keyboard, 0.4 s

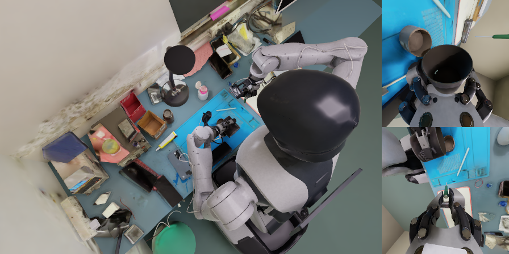R 275 1097 464, -15 94 -31, -43 22 88, 12. L 206 1217 343, 72 56 40, 43 -82 38, 95. Camera 1296, -1 96 27, 100 1 0

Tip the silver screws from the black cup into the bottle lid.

R> x12 L> a3 f2 w3 k8 l7 x41
